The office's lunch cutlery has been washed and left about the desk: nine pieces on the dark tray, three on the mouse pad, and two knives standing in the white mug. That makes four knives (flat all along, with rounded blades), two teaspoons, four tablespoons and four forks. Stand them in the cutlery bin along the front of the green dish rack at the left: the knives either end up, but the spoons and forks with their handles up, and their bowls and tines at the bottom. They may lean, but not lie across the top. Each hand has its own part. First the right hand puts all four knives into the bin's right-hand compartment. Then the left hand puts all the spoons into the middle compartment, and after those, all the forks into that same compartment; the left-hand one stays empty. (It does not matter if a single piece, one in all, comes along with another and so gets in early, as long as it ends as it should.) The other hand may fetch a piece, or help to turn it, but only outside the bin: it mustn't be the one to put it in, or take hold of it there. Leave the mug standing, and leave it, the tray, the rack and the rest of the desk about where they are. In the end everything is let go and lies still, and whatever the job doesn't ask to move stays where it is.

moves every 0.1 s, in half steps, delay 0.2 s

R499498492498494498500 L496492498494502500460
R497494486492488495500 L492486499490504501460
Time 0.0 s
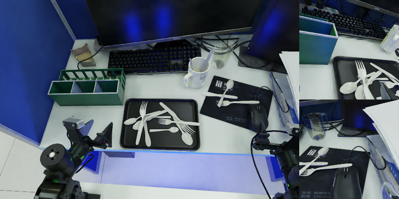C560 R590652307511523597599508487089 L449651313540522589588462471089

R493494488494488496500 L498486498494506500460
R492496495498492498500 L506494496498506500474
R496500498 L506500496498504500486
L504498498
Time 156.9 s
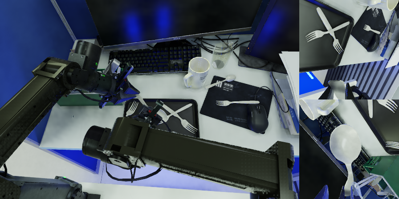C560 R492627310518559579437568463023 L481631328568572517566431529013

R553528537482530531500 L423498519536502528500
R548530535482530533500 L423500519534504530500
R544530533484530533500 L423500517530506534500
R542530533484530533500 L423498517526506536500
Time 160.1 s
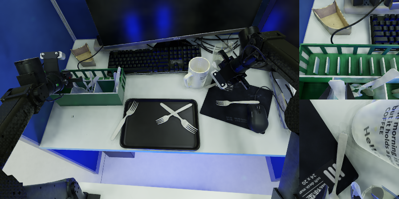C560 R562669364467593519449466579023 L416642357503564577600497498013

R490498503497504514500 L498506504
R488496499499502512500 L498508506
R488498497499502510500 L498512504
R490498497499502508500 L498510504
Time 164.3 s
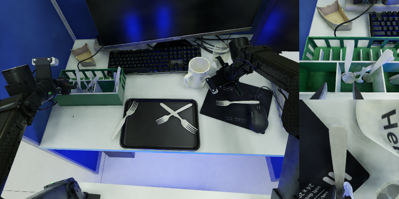C560 R563677366484594530457467584007 L414637348504563578600498497028

R498462504506500502494
R498460504508500501494
R498460504506500502494
R498468504506500502494
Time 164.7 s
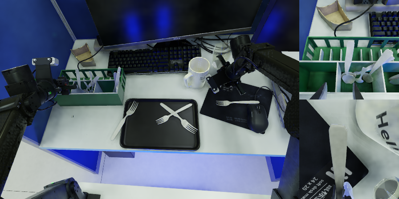C560 R563674365485594529457467584007 L414637348504563578600498497028

R498476504
R498478506506500504494
R498478506506500504494
R497478508506498504494
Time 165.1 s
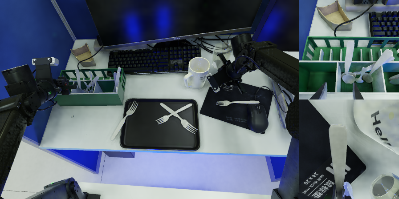C560 R564672365485594529457467584007 L414637348504563578600498497028

R496484506
R498490504
R500492504
R498496502
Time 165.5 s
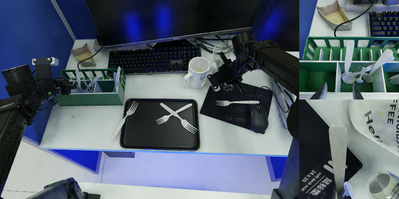C560 R563670365484594531457465583007 L414637348504563578600498497028

hold
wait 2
R495494490498500502494 L506492500504506498500
R491490481496500506494 L514484497506512498500
R477482461493498513494 L534472494512524497500
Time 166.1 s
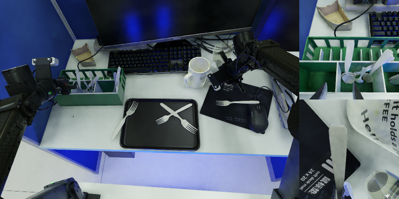C560 R563670366483593532457464583007 L415637348504563578600498497028

R466480448489498519494 L549466489518534497500
R454476445487498521494 L561468486520540497500
R449474449487498523494 L565476486520542497500
R445476452487498523494 L567482486522542497500
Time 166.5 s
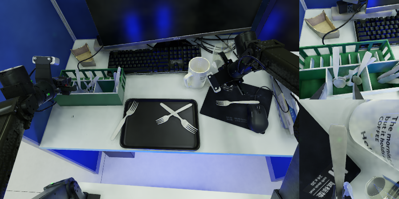C560 R559665360475592529459463583007 L421631347517556581598496482028

R443476454485498523494 L569484483524542496500
R439478456485500523494 L571488483524542496500
R437478458485500523494 L573488483524542496500
R435476462485498523494 L573490483524542496500
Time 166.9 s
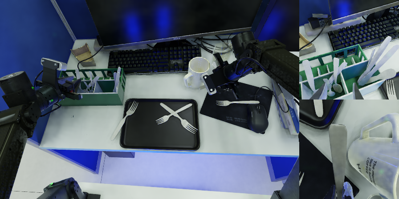C560 R549659352462589523462462584007 L432629344538545581591497459028

R436476466485498523494 L571492483524542496500
R434476468485500523494 L571494485524542496500
R432474472487500523494 L571496485524542494500
R430472475487498523494 L571498485524540494500
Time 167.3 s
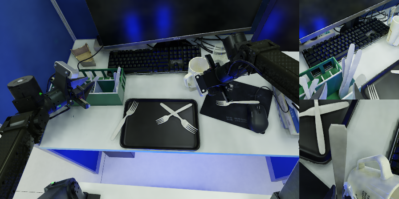C560 R537655346450585517466463586007 L445628340559533574578502437028

R428472479488498525494 L571498485524540496500
R429474483488498525494 L571498485524542496500
R429476485488500525494 L569500485524542496500
R427478487487500523494 L569500487524540494500
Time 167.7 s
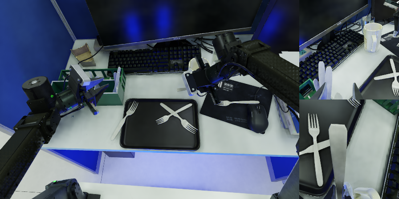C560 R524649342438578511469463588007 L458628338576522561560509421028

R425482489485498523494 L569500489524540494500
R426482495485498523494 L568498492524540494500
R426482497485498523494 L568496494524540496500
R430484501487498523494 L542492495518526497500
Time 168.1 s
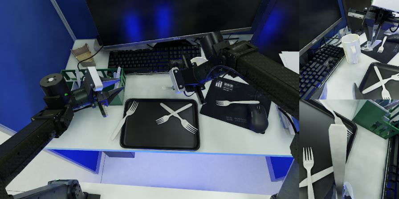C560 R510644340428569506473464589007 L471629336590513542539518410028

R440488502487498521494 L516496497510512499500
R452492505489500517494 L502498498506504500500
R470496504493500509494
R474498504493500509494
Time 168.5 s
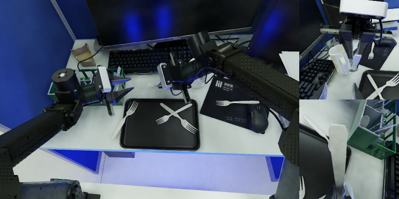C560 R499641340420560502476466591007 L478628336595509530527526407028

R476500506493498509494
R476500506493498509494
R478500503494498506494
R480500501494498506494
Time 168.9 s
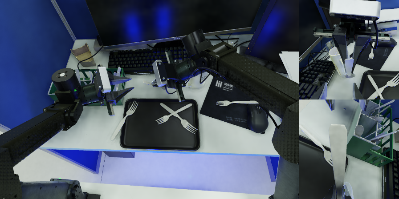C560 R494640341417556500478467592007 L478628336595508529526527407028

R480500503494500506494
R480502503494500506494
R482500503496498506494
R488502501496498504494
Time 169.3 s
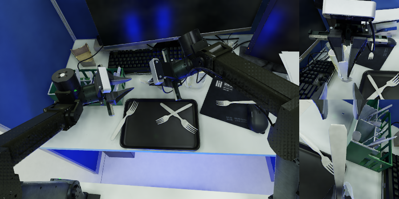C560 R491640342415553499479467592007 L478628336595508529526527407028

R492504501
R496504500
R496504498
R496504498
